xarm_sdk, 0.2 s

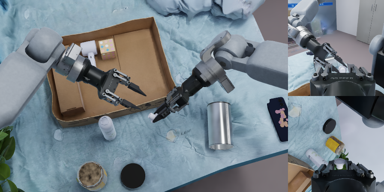R 359 -64 188, -31 85 -42, -65 13 75, 31. L 400 -28 255, -56 -73 -40, -79 62 -2, 43. Camera 93 53 1023, 38 -11 -92, -29 -96 0
right.set_servo_cartesian([359.1, -64.0, 187.7, 119.3, 31.3, -143.9])
right.set_gripper_position(256)
left.set_servo_cartesian([399.7, -28.0, 255.4, -176.8, -66.1, -131.0])
left.set_gripper_position(357)

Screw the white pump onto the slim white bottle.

right.set_servo_cartesian([362.6, -78.3, 223.8, 117.7, 30.4, -138.8])
right.set_gripper_position(126)
left.set_servo_cartesian([400.9, -26.5, 254.8, -176.9, -65.6, -131.0])
left.set_gripper_position(355)
